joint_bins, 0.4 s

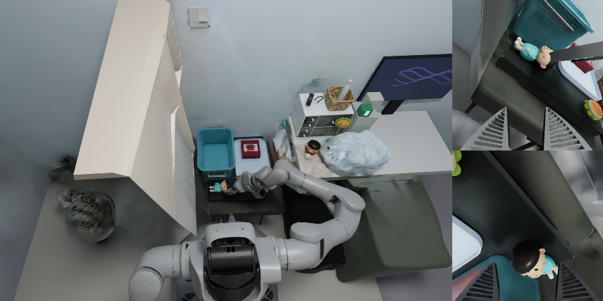R joints -8 -61 -57 -131 -91 62 25, 426 -42 80, 30 42 -86, -78 62 3, 86. L joints 102 16 46 -128 -28 -11 41, 263 -11 42, 81 -12 -58, 29 -78 56, 49. Camera -128 21 1352, 52 -3 -86, -5 -100 1

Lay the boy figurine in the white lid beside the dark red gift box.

129 129 127 129 127 128 127 183 128 128 128 128 128 128 128 107
